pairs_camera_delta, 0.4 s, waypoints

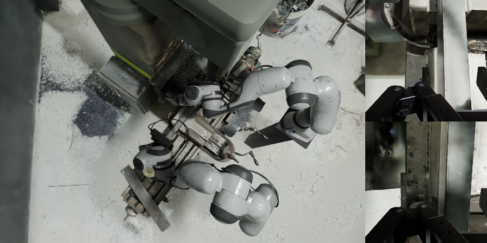R 83 -119 1397, 11 4 99, 80 59 -12, 54. L -91 103 1361, 35 -30 89, 80 59 -12, 53. Camera 1410, 0 -18 -98

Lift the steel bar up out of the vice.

R: position x=+1 y=+0 z=+18 rotation rx=+0.0 ry=-0.2 rz=+0.1 grip=+1 | L: position x=+6 y=-7 z=+16 rotation rx=-0.1 ry=-0.1 rz=-0.1 grip=+1
